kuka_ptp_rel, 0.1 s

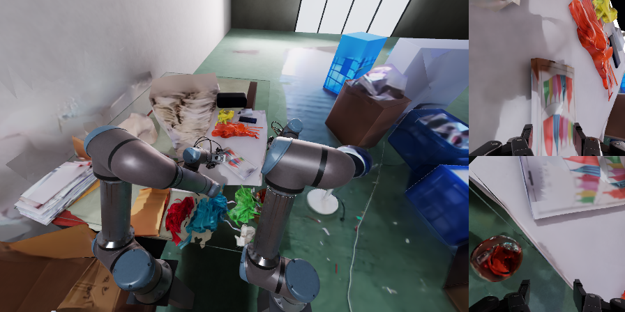R joints 74 -64 98 -138 -72 41, 701 -261 110, 30 22 -93, 75 55 37, 53. L joints 59 -64 122 -193 -90 99, 626 60 105, 60 -37 -71, 53 -49 69, 49. Camera -129 -55 923, 69 3 -72, 5 -100 1

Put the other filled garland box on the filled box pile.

R: GRIP(52.9)
L: PTP_REL {A1 -1.96, A2 1.95, A3 0.30, A4 -2.89, A5 -0.12, A6 -1.42}
